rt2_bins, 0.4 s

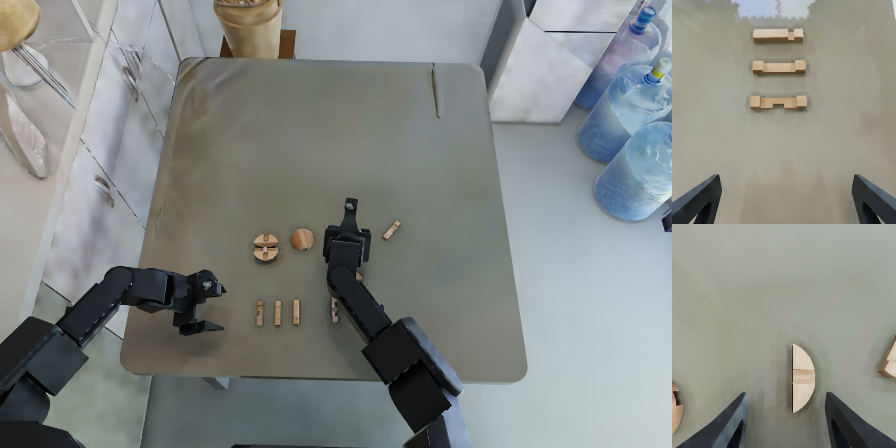R 613 -75 48, 64 -7 -76, -10 -100 1, 48. L 417 201 68, 3 -64 -77, -100 -5 0, 81. Camera 78 -49 1154, 45 0 -89, 3 -100 1

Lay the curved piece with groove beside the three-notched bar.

0 135 123 126 126 127 125 130 128 128 128 128 128 128 47
